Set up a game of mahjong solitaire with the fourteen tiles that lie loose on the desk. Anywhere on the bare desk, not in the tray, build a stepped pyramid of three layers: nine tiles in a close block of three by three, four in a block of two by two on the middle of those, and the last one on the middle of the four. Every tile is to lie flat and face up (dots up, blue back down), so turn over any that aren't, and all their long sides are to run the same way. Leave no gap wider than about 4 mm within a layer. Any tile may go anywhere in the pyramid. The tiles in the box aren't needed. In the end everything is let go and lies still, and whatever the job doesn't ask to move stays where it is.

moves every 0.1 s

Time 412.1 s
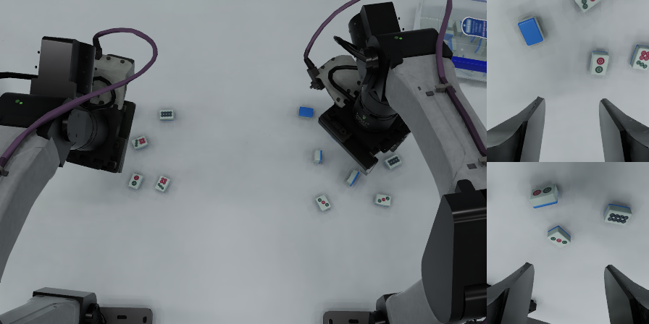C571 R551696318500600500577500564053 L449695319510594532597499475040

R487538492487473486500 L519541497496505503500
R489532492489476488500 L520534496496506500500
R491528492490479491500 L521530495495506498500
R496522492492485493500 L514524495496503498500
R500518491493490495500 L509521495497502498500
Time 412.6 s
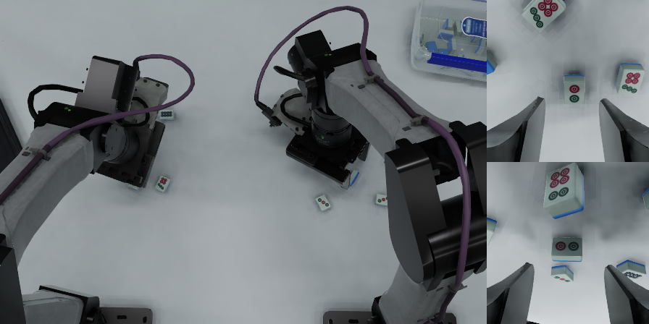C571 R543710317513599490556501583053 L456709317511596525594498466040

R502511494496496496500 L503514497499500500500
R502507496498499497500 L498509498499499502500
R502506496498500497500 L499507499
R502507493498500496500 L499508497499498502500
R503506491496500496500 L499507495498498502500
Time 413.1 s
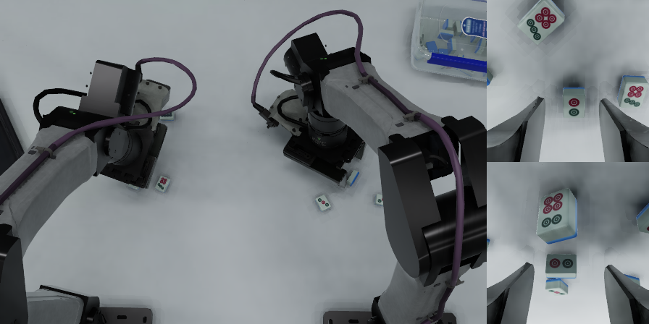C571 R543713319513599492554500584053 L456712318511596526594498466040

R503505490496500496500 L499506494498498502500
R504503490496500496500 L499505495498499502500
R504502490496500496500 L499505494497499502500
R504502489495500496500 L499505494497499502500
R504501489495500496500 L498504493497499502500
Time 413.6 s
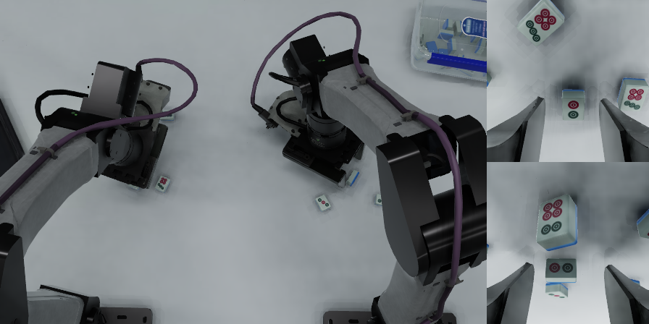C571 R542713319514599492554499584053 L457713318510596526594499467040

R504501489495500496500 L498504494497499502500
R504501489495500496500 L498504494497499502500
R504501489495500496500 L498504494497499502500
R504501489495500496500 L498504494497499502500
R504501490495500497500 L499503494497499502500
R504500490496500497500 L499503494
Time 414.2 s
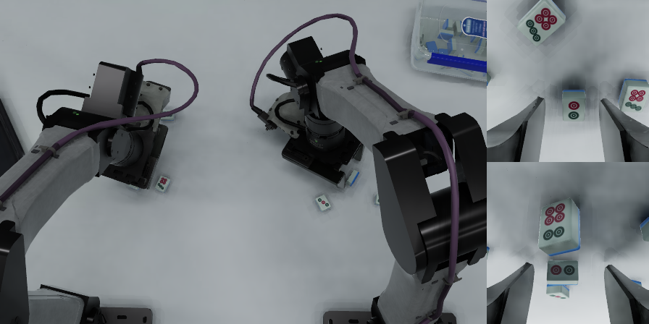C571 R543714318515598492554499584053 L456713318510596525594499467040

R504499491496500498500 L499502495
R504499491496500498500 L499502495
R503498492496500499500 L499502495
R503498492496500499500 L499501495
R503498492496500499500 L499501495
R503498492496500499500 L499501495
R503499492496500499500 L499501495
R503499493497500499500 L499501495
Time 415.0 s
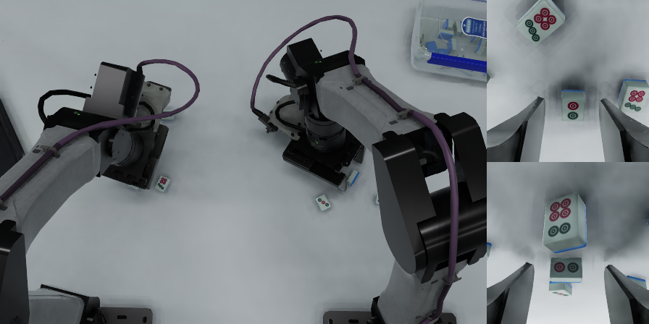C571 R543714317516598490554500584053 L456713317509596525595500468040

R502499495 L499501495
R501499496 L499501496
R501500497 L499501496
R501500497 L499501497
R501500497 L499501498
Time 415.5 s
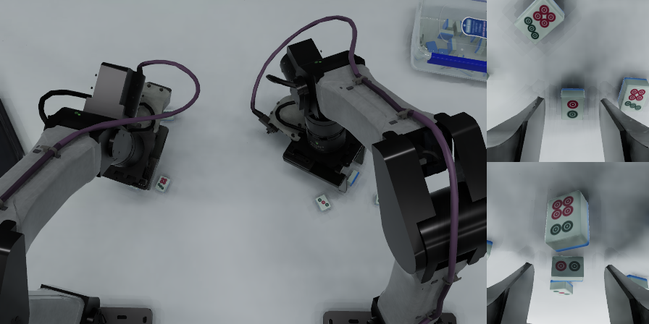C571 R543714317516598489554500584053 L456713317509597525595500468040

R501500497 L499501498
R501500497 L499501498
R502502496497500499500 L499503497499500500488
R502505495496500499500 L499505496498500500488
R502505495497500499464 L499504496498500500475
R501502497498500499464 L499503498499500500481
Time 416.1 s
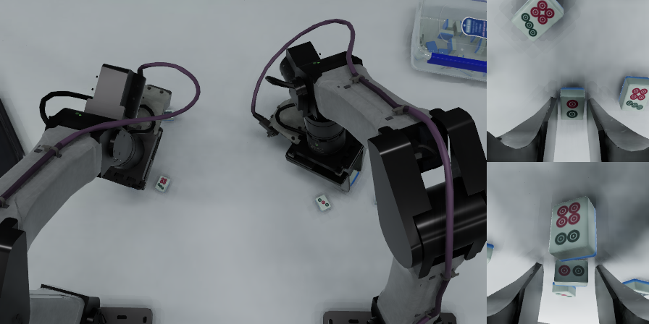C571 R544715316517598486554502584030 L456714316508597523595500468019

R501500499499500500479 L500501499499500500489
R500499500500500500494 L500501499499500500495
R500499500500500500494 L500501499499500500495
R500499499500500500494 L500501499499500500495
R500499500500500500504 L500501500499500500504
R500499500
L500488498500499500500
L500476497500497499500
R497487502501499505500 L511472501500492499500
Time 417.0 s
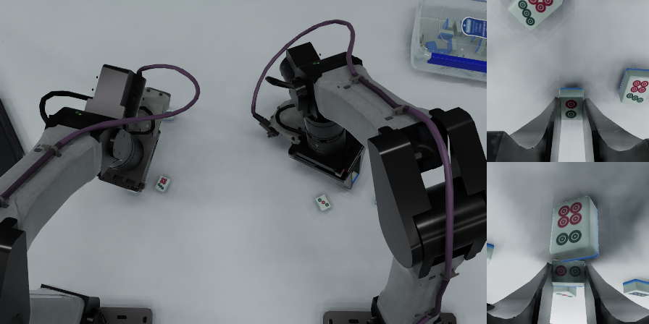C571 R544715315518597486554502584023 L456713314507598520595499469016

R494475504502498510500 L522468511502487499500
R490471510509496517500 L545472520506483498500
R485467519517495524500 L559479522506479497500
R483469525525494531500 L569489520504477497500
R481476527529493535500 L571492520504476497500
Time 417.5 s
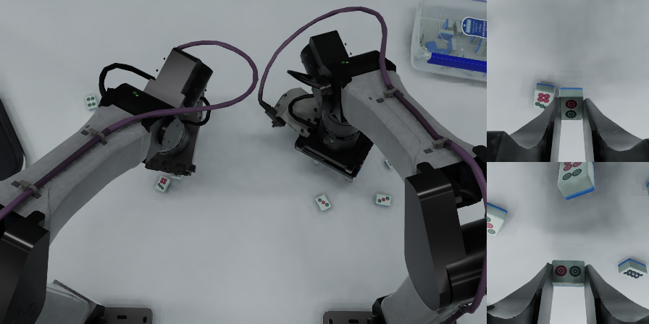C571 R543707316500600497553502585023 L477707319505597524599498483016

R482482528531491537500 L569492521505479497500
R481481531534490538500 L567491520505483497500
R482478531536489539500 L552493520505488496500
R483474531537489538500 L538496519505492495500
R484472529538488537500 L515503511503494498500
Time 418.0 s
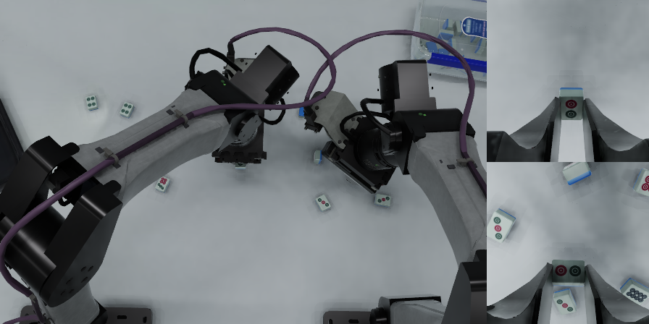C571 R543705316461589523553501585023 L499708323505596526600496496016

R486469528539488536500 L505509505502496500500
R489470524539489534500 L502505505503497500500
R493469522538490531500 L502503505503498499500
R497478519532492524500 L502501506503499499500
R500486517527493518500 L503500506503499499500
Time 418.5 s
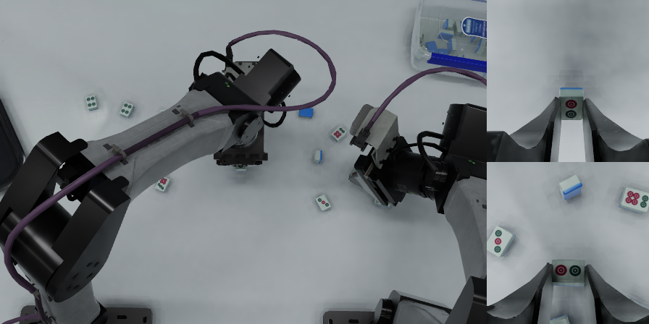C571 R544705316435563542555500584023 L499710323503597526600497499016

R499493515521495512500 L503500506503499499500
R499499513516496509500 L503500506503500499500
R497503510511497504500 L503500506503500499500
R497506508506499502500 L503500506503500499500
R498501509507499501500 L503500506
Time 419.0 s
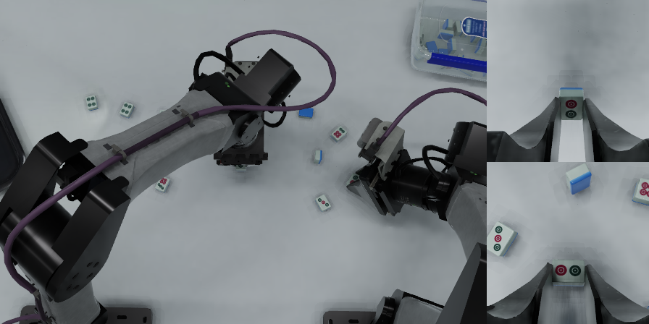C571 R544710314430557543555504584023 L499710323503597526600497499016

R500496512508499500500 L503500506
R501492514509499500500 L503500506
R501491514509499500500 L502500505
R500491514509499500500 L501500503
R500491514509499500500
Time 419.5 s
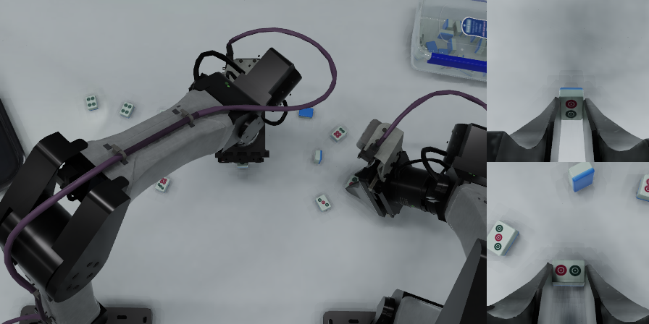C571 R544711314430557543555505583023 L500710324504596528600496499016

R500491514509499500500
R501491514509499500500
R501492514509499500500
R501492513509498500500
R501491513509498500500
R501491514509499500500
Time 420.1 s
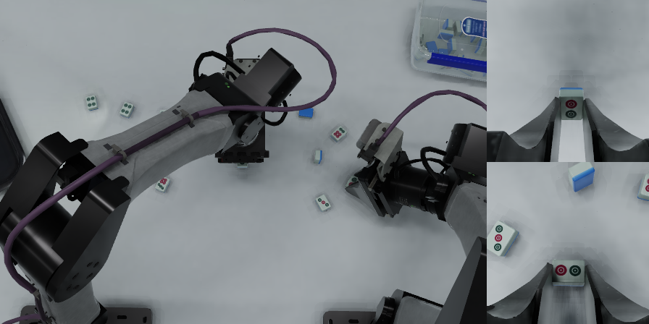C571 R544711314430557543555506583023 L500710324504596528600497499016

R501490514510499500500
R501490514510499500500
R501490514510498500500
R501490514510498500500
R501490514510499500500
R501490514510499500500
R501490514510499500500
R501490514510498500500
R501490514510498500500
R500491512509499500500
R500491512509499500500
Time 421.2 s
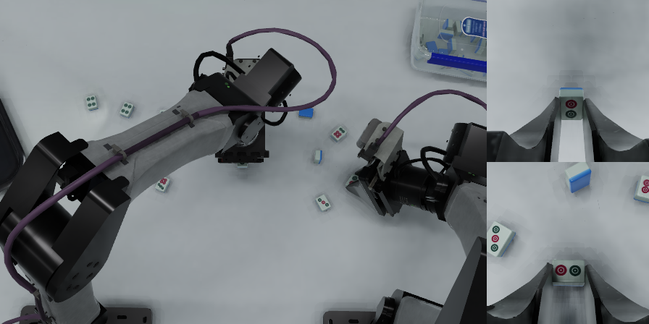C571 R544711314430557543555504583023 L500710324504596528600497499016

R500491511508499500500
R500491511508498500500
R500491510508498500500
R500491510507499500500
R499492510507499501500 L500502500
R499493509506499501500 L499505499499500501500
R499495509506498501500 L498508498498500502500
R499496508505498501500 L498511498497500503500
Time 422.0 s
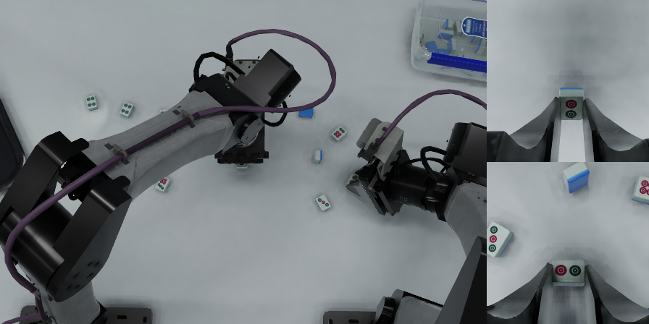C571 R544711315430557544555504583023 L500710324503596528600497499016

R499497507505499501500 L498512497496500503500
R499496508505499501500 L498512497496500503500
R499495508505499501500 L499506498
R499495508505499501500 L500503499
R499495509506499501521 L500501500499500500514
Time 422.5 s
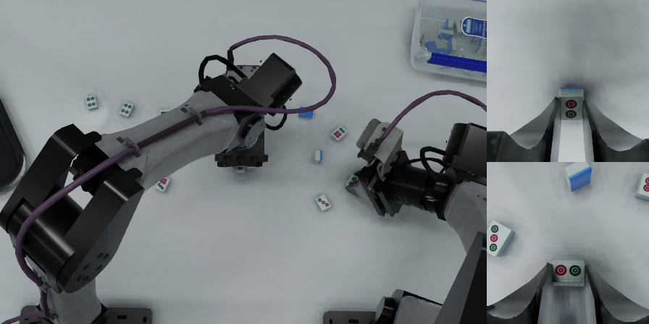C571 R544712314430557543555505583025 L499714323500597525600500500017

R499494509506499501521 L500500500499500500507
R499494509506499501515
R499494508506499501500
R499494508506499501500
R499494508506499501500
R499494508506499501500
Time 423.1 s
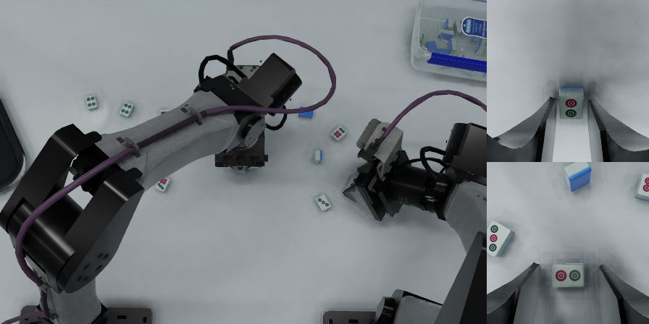C571 R544712314430557543555505583043 L499714323500597525600500500023

R499494508506499501500
R499495507505499501500
R500490503499504500500 L504488503503500497500
R502486498493510499500 L506476506506500494500
R511477505493526494500 L494472498503509495500
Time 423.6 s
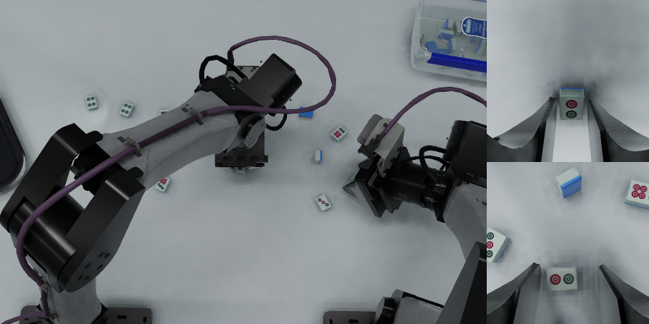C571 R544709316433557547559504581043 L499714323501597525600500499023

R520472514493540489500 L482469491499518496500
R522477514491554489500 L460468482498527497523
R524483515489565490500 L441471475498533498523
R522496507482568492500 L434481478502532498514
R521502501477569493500 L440488486507530496500
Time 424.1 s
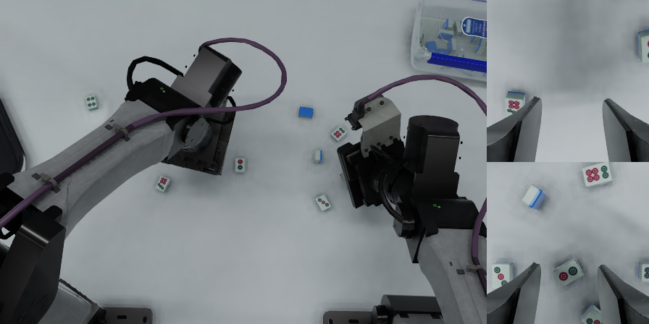C571 R544704317471574561592504539043 L479705319508597524596499473045

R519502499475567495500 L457504492507523495500
R515498498475564497500 L471515497506517495500
R513496497476561499500 L487523497503510498500
R510497495476557501500 L495525496500504501500
R514497499481548501500 L502515499
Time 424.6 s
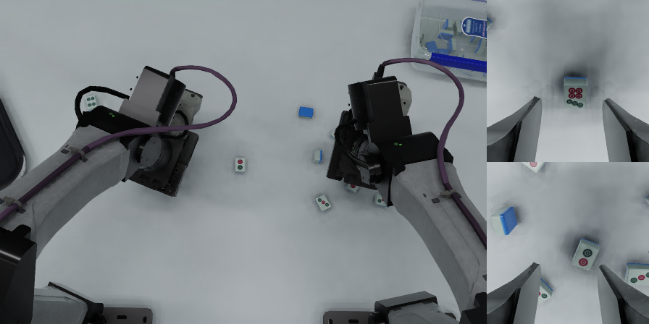C571 R544706317504593538596507472043 L467713315510597522592500462045

R518497502485540500500 L503509501
R517507502491527498500 L503503501
R515517501495517497500 L503501500
R509520496496508496500 L503501499
R507520492496505495500 L502501499
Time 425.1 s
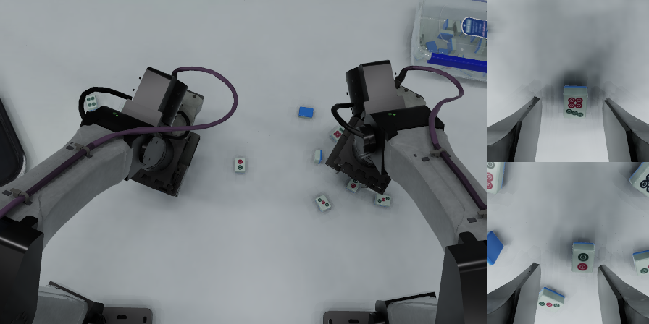C571 R545711316509597523585504448043 L467714315510597522592500462045

R506511497498503495500 L502501498
R507505502501503495500 L502501498
R507501505502502495500 L502501498
R508500504502502495500 L502501499
R508500503501501495500 L502501498
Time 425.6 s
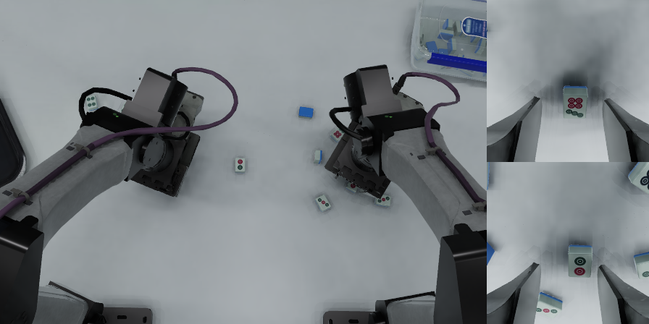C571 R545713315509597521584504446043 L467714315510597522592500462045

R508501502501501495500 L502500499
R508501502501501495500 L503500500
R508501502501501495500 L503499500
R508500502501501495500 L502499500
R508500502501501495500 L502499500
R507500502501501495500 L502500499
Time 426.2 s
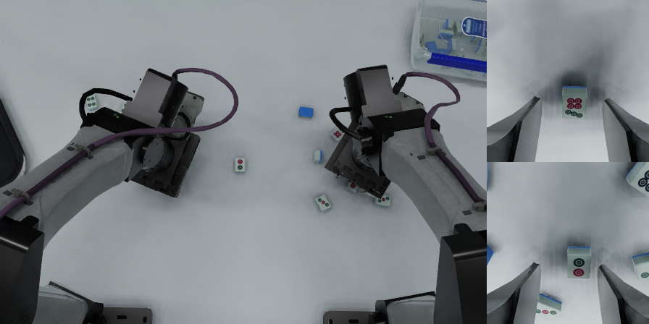C571 R545713315510597522584503446043 L467714315510597522592500462045

R507500502501501495500 L502499500
R506500502501501496500 L502499500
R506500502501501496500 L502499499
R506500502500501496500 L502499500
R506500502500501496500 L502499500
R506500502500501496500 L502499499
R506500502501501496500 L502499499
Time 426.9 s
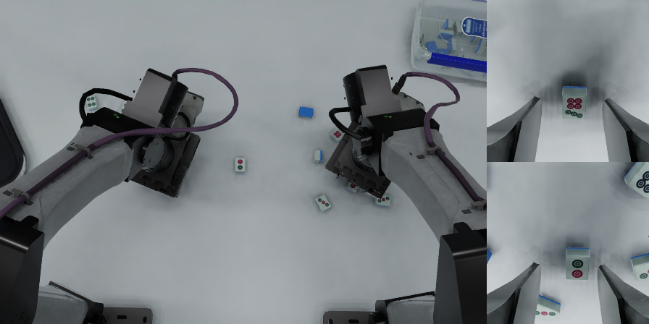C571 R545713315511597521584503446043 L467714315510597522592500462045

R506499502501501496500 L502499500
R505499502501501497500 L502499500
R504499502 L502499500
R503499502 L502499500
R503499502 L502499500
R503499502 L502499499
R503500501
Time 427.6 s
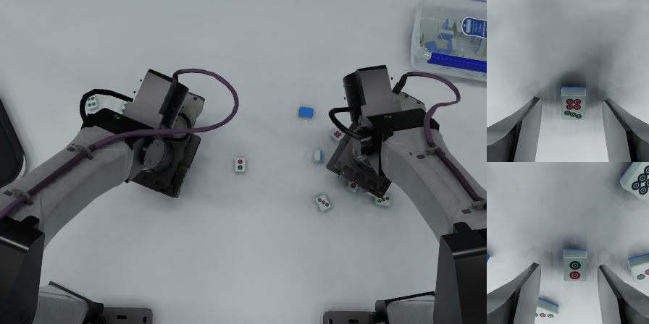C571 R546713315512597522584502446043 L467715315510597522592500461045

R503499502
R503499501 L501498501
R503499501 L501498501
R502499501 L501498501501501499464
R502500501 L501498501501501499465
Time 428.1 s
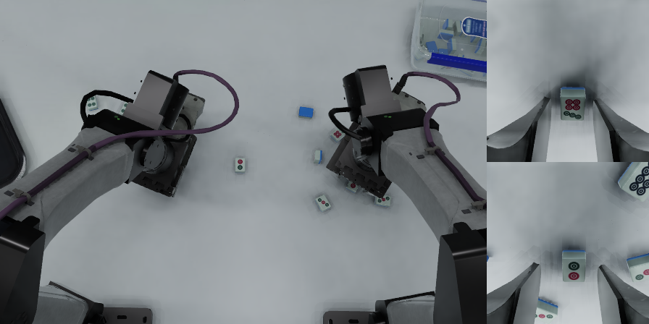C571 R546713315513597522584501446043 L467715314510597522592500461031

R502500501 L501497501501501499479
R502499501 L501497501501501499495
R502500501 L501497501501500500495
R502500501 L501498501501500500495
R502499501 L501497501501500499504
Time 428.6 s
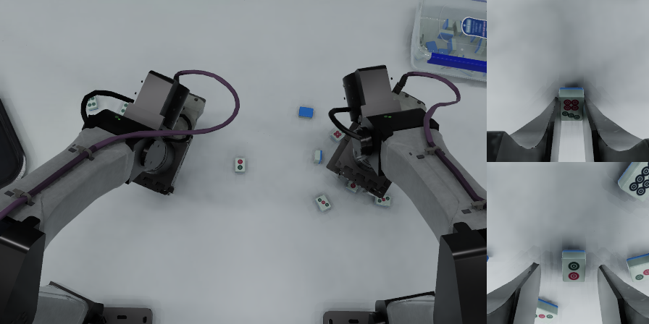C571 R546713315513597522584501446043 L467715314510597522592500461016

R502499501 L500497501
R502499501 L500497501
R502499501 L500497501
R502500501 L501485500501497499500
R502500501 L501473498501494498500
L516471505500483499500
L532473513500473499500
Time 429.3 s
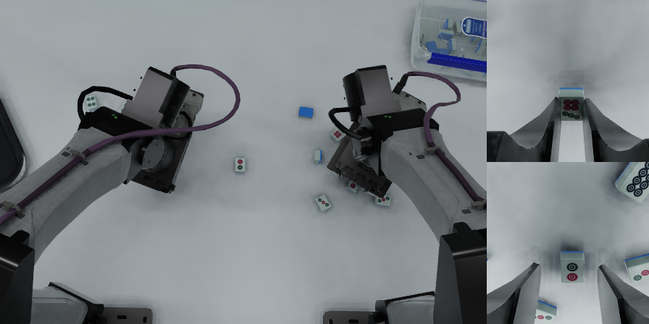C571 R547713315514597522584501446043 L470709315511596524594498466016

L552481522501468499500
L560492525500465499500
L553501523500472498500
L544504523501479497500
L521509513501485500500
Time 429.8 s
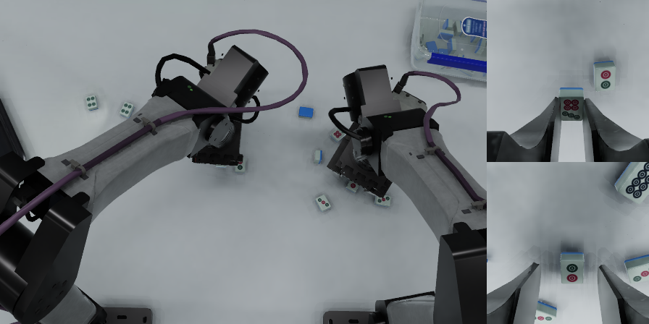C571 R547713316514596522584500446043 L492707323508596528599494491016

L506514505500489502500
L499511502500493503500
L498508503500495502500
L497508502500496503500
L497508502500496503500
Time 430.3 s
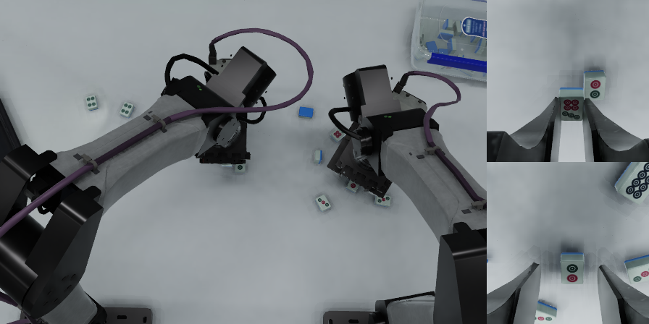C571 R547713316514596522584500446043 L494708324507596528600494496016

L497508502499496503500
L497508501499497503500
L497508501499497503500
L497507501499497503500
L497507501500497503500
L497507501500497503500
L497507501499497503500
L497507501499498503500
L497507501499498503500
L497507501499498503500
L497507501499498503500
L497507501499498503500
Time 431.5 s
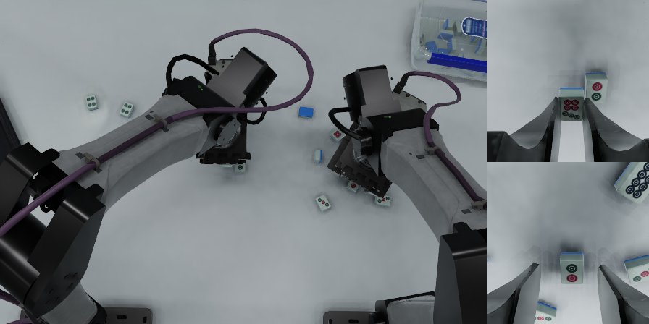C571 R547713316514596522584500446043 L494709324506596528600494497016

L498506501500498502500
L499502501
hold
hold
hold
R500501499499500500500 L500503501500499500500
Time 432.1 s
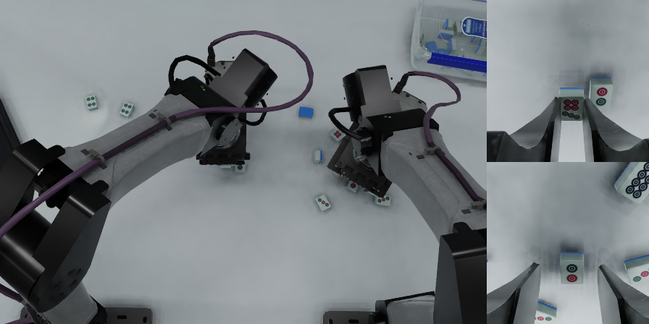C571 R547713316514596522584500446043 L493710324504596528600496499016

R500503498498500500500 L500505501499499501500
R500503498498500500467 L499509499498500502500
R500503498498500500467 L498512498497500502500
R500502499498500500481 L499511498497500502500
R500502499499500500495 L499510498498500502500
